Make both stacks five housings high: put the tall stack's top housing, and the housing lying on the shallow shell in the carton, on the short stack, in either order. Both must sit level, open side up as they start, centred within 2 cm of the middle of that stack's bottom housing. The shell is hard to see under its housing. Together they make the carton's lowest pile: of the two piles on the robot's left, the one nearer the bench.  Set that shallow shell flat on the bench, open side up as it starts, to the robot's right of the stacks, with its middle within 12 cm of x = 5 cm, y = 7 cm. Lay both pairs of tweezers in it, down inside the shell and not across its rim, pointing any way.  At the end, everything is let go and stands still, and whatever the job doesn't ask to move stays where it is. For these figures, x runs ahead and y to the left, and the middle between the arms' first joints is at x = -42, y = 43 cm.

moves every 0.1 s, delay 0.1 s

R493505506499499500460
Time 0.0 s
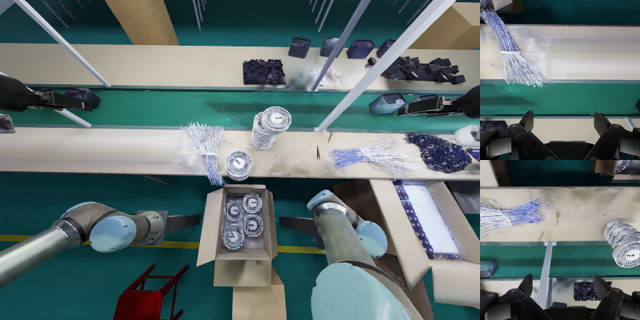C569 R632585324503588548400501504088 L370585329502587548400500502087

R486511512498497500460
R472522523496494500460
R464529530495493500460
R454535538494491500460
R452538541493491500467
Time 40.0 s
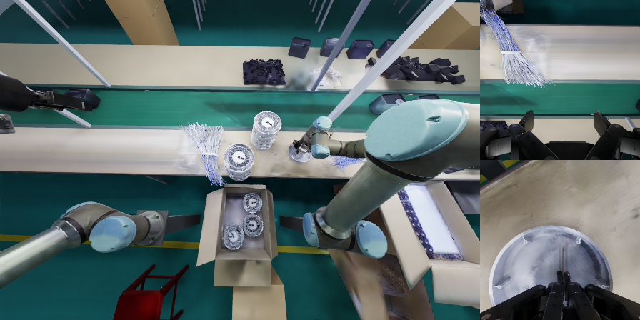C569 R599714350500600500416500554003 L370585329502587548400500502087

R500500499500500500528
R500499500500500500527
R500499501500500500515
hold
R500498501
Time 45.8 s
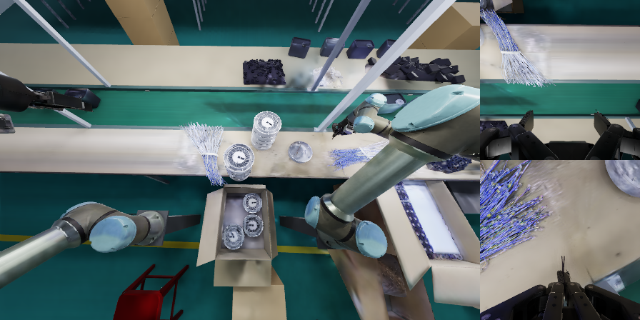C569 R663703376499600500413500549003 L370585329502587548400500502087

R501498501
R501498501
R501499501
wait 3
R492499495
R483500489
R464501478
R452501471
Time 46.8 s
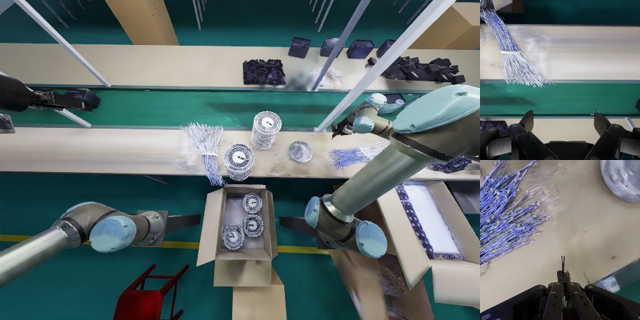C569 R658703373500600500413500549003 L370585329502587548400500502087

R440500464500501500498
R437500462
R434499461500502500498
R435498461
R435496460500502500498
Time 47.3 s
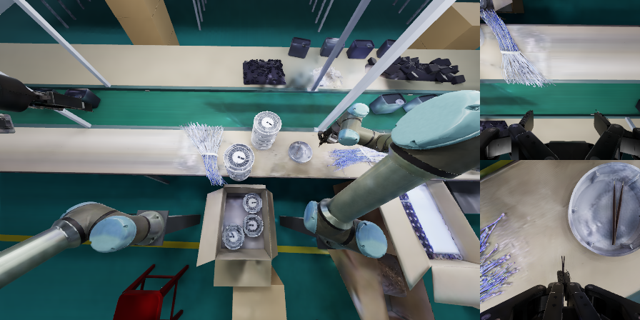C569 R627702355500600500414500551003 L370585329502587548400500502087

R435495460
R442495464499502500498
R449496469
R467506479500502499498
R479515486
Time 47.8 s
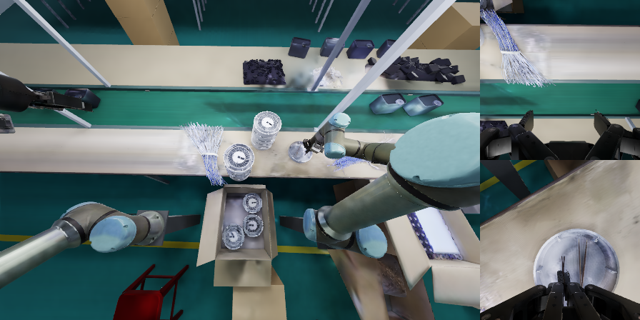C569 R604701342500600500415500553003 L370585329502587548400500502087

R492523494
R496525496
R499524497
R500522497
R500517497
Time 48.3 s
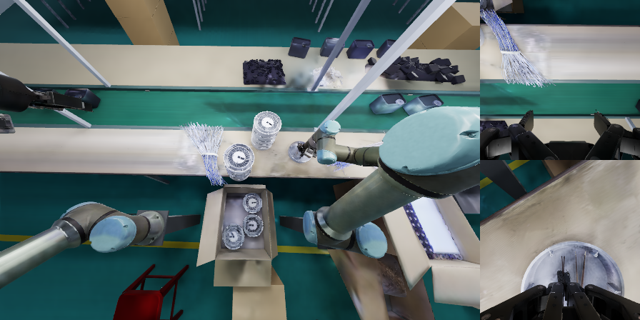C569 R603711341501600501416500554003 L370585329502587548400500502087

R500514498
R500508498
R500505498
R500502498
R500502498
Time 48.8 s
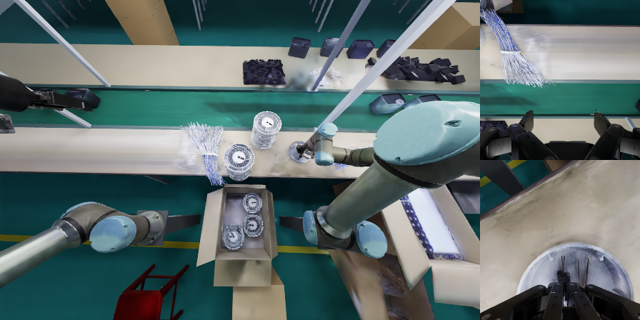C569 R603713341501600501415500553003 L370585329502587548400500502087

R500501498
R500501499
hold
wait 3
R500500500500500500516
R500500500500500500516
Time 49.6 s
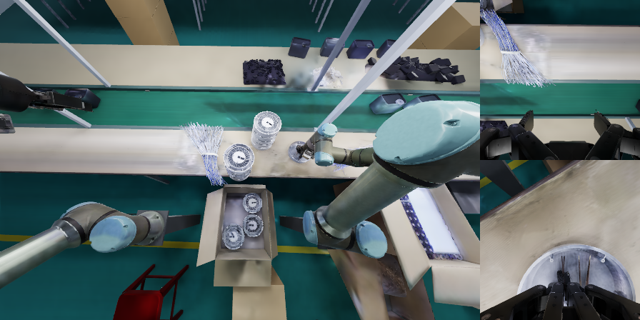C569 R603714340501600500415500553003 L370585329502587548400500502087

R500499500500500500516
hold
hold
hold
R500491501
R500483500
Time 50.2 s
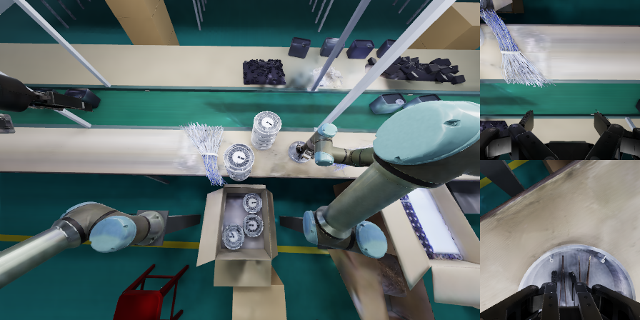C569 R603712340501600500415501553019 L370585329502587548400500502087

R500474501
R500471501
R500461502
R500453501
R500450502
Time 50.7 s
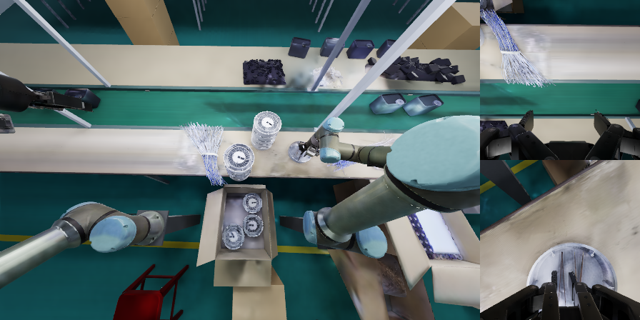C569 R603698340501600500415501553019 L370585329502587548400500502087

R500453502
R500466502
R500476501
R500490501
R500494501
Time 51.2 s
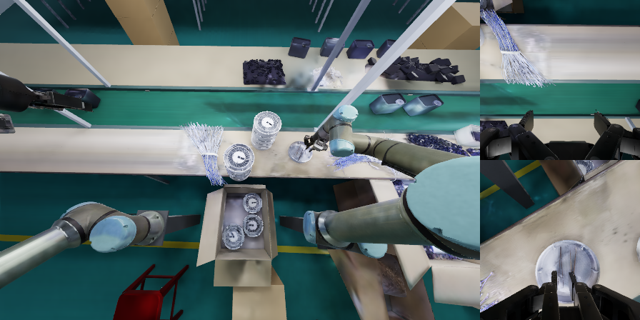C569 R603684340501600500415501553019 L370585329502587548400500502087

hold
hold
hold
hold
hold
